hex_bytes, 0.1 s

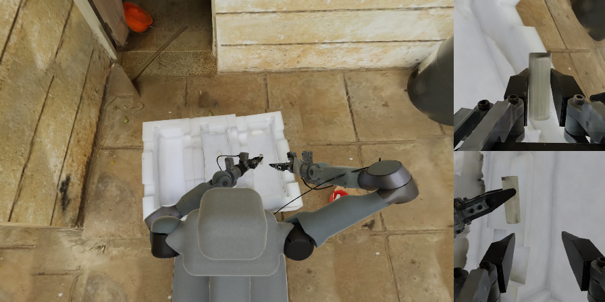R 250 1260 399, -56 75 36, 83 52 22, 45. L 183 1279 446, 72 42 55, 66 -67 -35, 19. Camera 1568, 0 93 36, 100 0 0

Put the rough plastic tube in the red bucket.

8077F489B8008008008D080882083C7FA81C7F6FFF
